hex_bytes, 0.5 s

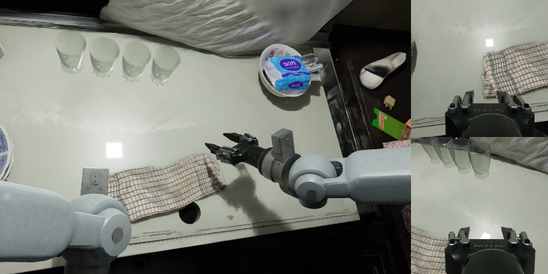R 298 794 307, -42 75 51, 83 9 55, 63. L 4 786 104, 0 98 22, 100 0 2, 46. Camera 868, 30 89 35, 95 -32 0

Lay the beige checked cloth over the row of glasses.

5D079161A68D5C99388068008008008008008008EA
